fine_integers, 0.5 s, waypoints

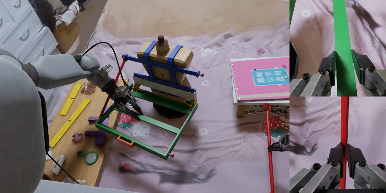R 396 -385 120, 19 53 -83, 8 -85 -53, 10. L 499 89 133, -33 -63 -70, -93 35 11, 24. Camera 1 -193 860, 61 29 -74, 19 -96 -22
39579,-38474,11990,-25668,-297,-2799,977,49922,8893,13289,14063,-19404,4524,2395

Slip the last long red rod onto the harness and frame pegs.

42695,-23654,18182,-19844,-514,-4970,0,49915,8880,13285,14062,-19403,4525,0
